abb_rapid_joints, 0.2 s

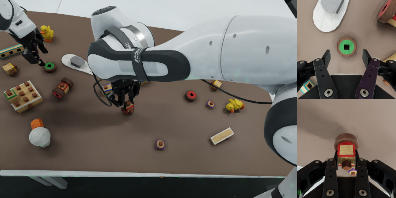R joints 30 21 16 -102 -4 100 11, 369 -24 78, -28 -26 -92, 62 -79 3, 32. L joints -10 10 2 -122 -20 133 95, 572 328 66, 3 -25 -97, -100 -8 -1, 67. Camera 8 11 714, 52 -15 -84, -2 -99 16
T_ROB_R: MoveAbsJ [30.5,20.7,16.1,-102.3,-4.4,100.4,11.2], vmax, fine, tool0;
T_ROB_R: g_MoveTo 31.7;
T_ROB_L: MoveAbsJ [-10.1,9.9,2.3,-122.1,-20.1,133.3,95.1], vmax, fine, tool0;
T_ROB_L: g_MoveTo 67.5;

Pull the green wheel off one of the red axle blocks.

T_ROB_R: MoveAbsJ [35.0,31.8,17.5,-85.2,-8.8,91.6,7.0], vmax, fine, tool0;
T_ROB_R: g_MoveTo 0.1;
T_ROB_L: g_MoveTo 67.8;
